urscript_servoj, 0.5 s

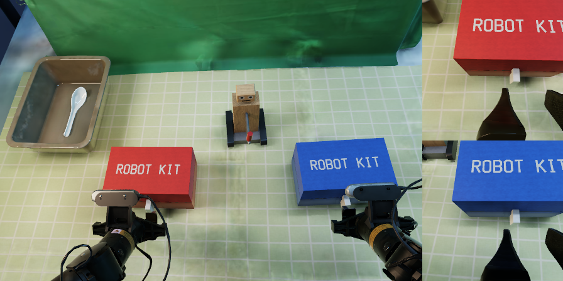R joints 33 60 -26 -36 29 55, 245 -224 113, 62 5 -78, 7 -100 0, 50. L joints -40 56 -25 39 39 -65, 224 232 114, 62 0 -78, 0 -100 0, 50. Camera -2 5 851, 49 10 -87, 5 -100 -8
servoj([0.5676, 1.0427, -0.4496, -0.6329, 0.5100, 0.9533]) # right
rq_move(128) # right
servoj([-0.6923, 0.9711, -0.4292, 0.6853, 0.6730, -1.1340]) # left
rq_move(128) # left

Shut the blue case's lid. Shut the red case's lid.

halt
